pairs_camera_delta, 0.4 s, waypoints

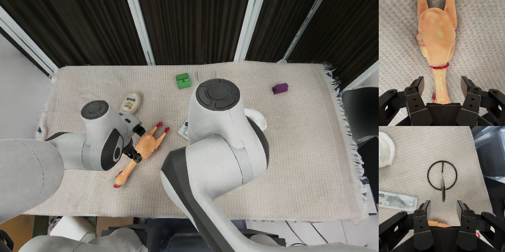R 36 82 628, -2 41 91, -39 84 -38, 42. L -225 113 823, 4 48 88, 79 52 -32, 58. Camera 888, -3 -40 -92

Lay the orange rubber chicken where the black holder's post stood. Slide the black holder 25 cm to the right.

R: position x=+11 y=+5 z=-4 rotation rx=+0.8 ry=+4.4 rz=+1.8 | L: position x=-7 y=+11 z=-8 rotation rx=-0.1 ry=-1.5 rz=-0.9 grip=+1
